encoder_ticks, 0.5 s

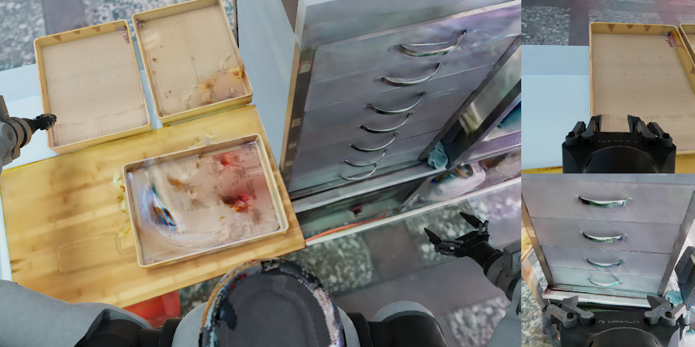R joints -109 65 85 112 14 -26 -66, 295 -460 147, 74 31 -59, 38 -93 -2, 102. L joints 134 20 -60 -72 -119 21 1, 612 573 137, 62 1 -78, 16 -98 11, 41. Camera 1 13 1232, 37 -2 -93, -3 -100 1
811,2787,3012,3326,2204,1750,1296,102,3567,2279,1368,1232,699,2288,2060,41

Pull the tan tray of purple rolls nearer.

811,2787,3012,3326,2204,1750,1296,102,3700,2379,1342,1400,619,2289,2130,40
